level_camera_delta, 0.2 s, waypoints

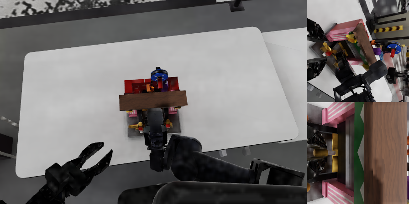R 1 858 261, -5 69 72, 100 0 8, 14. L -158 714 106, 57 46 68, 77 1 -64, 32. Camera 925, 0 93 36, 100 0 0

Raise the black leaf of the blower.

R500484500500500500486 L500500500500500500501
